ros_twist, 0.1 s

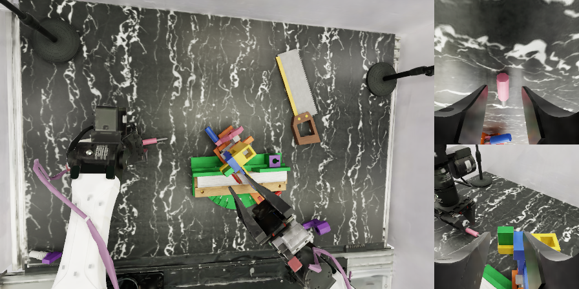R 339 34 227, 77 63 12, 63 -78 1, 39. L 417 265 27, 4 0 -100, 98 19 4, 39. Camera 458 179 723, -6 -18 -98, 2 -98 18

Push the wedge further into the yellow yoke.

right_twist: {linear: {x: 0.000, y: 0.000, z: 0.000}, angular: {x: 0.00, y: 0.00, z: 0.00}}
right_gripper: {position: 0.039}
left_twist: {linear: {x: 0.000, y: 0.000, z: 0.000}, angular: {x: 0.00, y: 0.00, z: 0.00}}
left_gripper: {position: 0.040}
